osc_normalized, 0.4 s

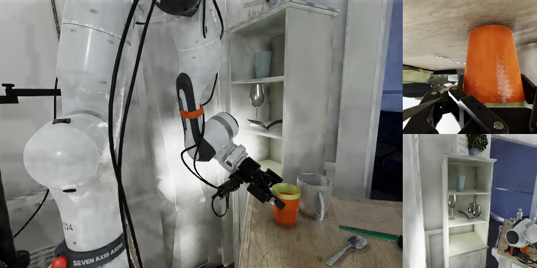R 472 -118 66, 27 -82 -50, 95 31 0, 75. Camera -18 -439 388, 53 82 -20, 83 -55 -5

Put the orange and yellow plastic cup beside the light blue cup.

[0.020, 0.067, 0.486, -0.008, 0.002, 0.126, 0.24]
